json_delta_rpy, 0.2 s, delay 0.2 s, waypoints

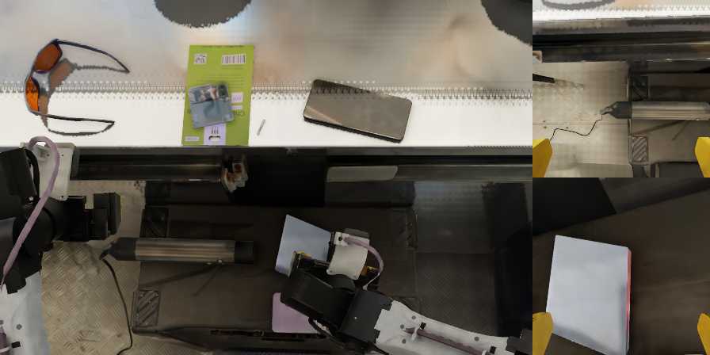R 226 -30 80, 61 8 -79, -15 -96 -22, 94. L 266 355 311, 47 2 -88, 0 -100 -2, 94. Camera 32 11 1111, 33 7 -94, 2 -100 -7

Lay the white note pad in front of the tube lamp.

{"right": {"position": {"x": 5.4, "y": 24.1, "z": 2.0}, "rotation": {"roll": 2.1, "pitch": -2.8, "yaw": -2.2}}}
